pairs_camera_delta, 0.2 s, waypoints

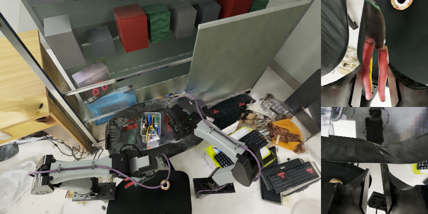R 94 155 915, -16 24 96, 90 -37 24, 25. L -90 327 820, 32 41 86, 38 77 -51, 39. Camera 1383, 1 -56 -83

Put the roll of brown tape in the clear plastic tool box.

R: position x=+19 y=+17 z=-8 rotation rx=+0.3 ry=-4.8 rz=-6.4 grip=-1 | L: position x=-1 y=-32 z=-1 rotation rx=+0.7 ry=-2.8 rz=-5.0 grip=-39
